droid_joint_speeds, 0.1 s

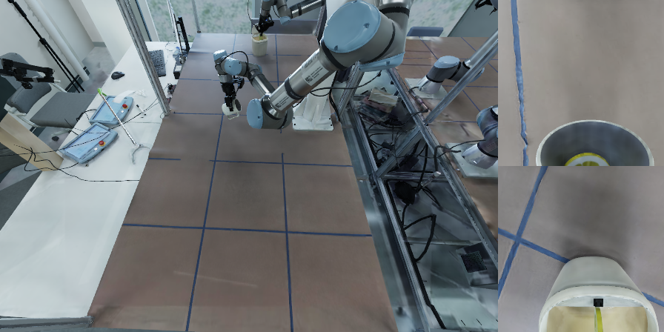R joints 71 -118 111 -65 116 -90, 345 -803 169, 11 -23 -97, 90 43 0, 4. L joints -38 -153 -68 -70 -119 -226, 515 63 122, -18 21 -96, 15 97 19, 81. Camera 376 1122 1023, 2 -57 -82, -100 -4 0

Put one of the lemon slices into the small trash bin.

[-0.08, 0.04, -0.16, 0.16, -0.03, 0.09, 1.00, 0.05, -0.08, 0.08, 0.03, 0.21, 0.65, 0.54]
